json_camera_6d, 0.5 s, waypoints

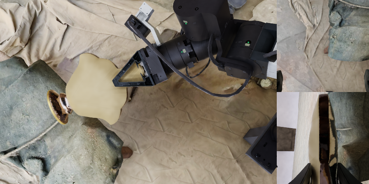R -30 -25 478, -88 38 27, 22 -17 96, 31. L -176 276 340, -35 -8 93, 64 -75 17, 98. Camera 888, 0 -23 -97
{"right": {"position": [-0.030, -0.025, 0.478], "rotation": [-0.409, -0.910, -0.067, 0.225, -0.171, 0.959], "gripper": 0.031}, "left": {"position": [-0.176, 0.276, 0.340], "rotation": [-0.685, -0.657, -0.315, 0.640, -0.749, 0.171], "gripper": 0.098}}

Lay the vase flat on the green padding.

{"right": {"position": [-0.124, 0.001, 0.461], "rotation": [-0.479, -0.839, 0.257, 0.187, 0.188, 0.964], "gripper": 0.000}, "left": {"position": [-0.176, 0.276, 0.340], "rotation": [-0.685, -0.657, -0.315, 0.640, -0.749, 0.171], "gripper": 0.098}}
